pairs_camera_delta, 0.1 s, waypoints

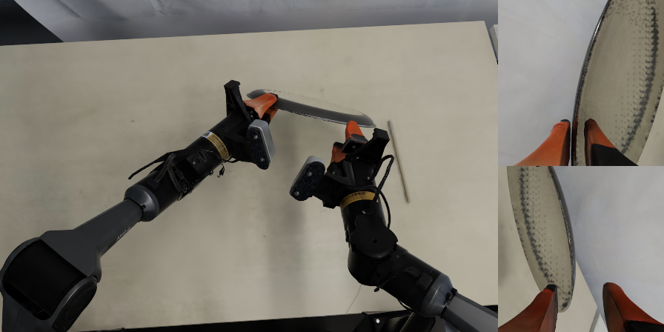R 157 -42 761, 0 -71 70, 36 -66 -66, 34. L 40 -113 834, 68 -59 43, 24 74 62, 7. Camera 982, 0 -36 -93

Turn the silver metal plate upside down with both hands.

R: position x=+30 y=+15 z=+19 rotation rx=-8.7 ry=-2.2 rz=+9.1 grip=+1 | L: position x=+39 y=+11 z=+28 rotation rx=+11.1 ry=-8.6 rz=+6.4 grip=-7
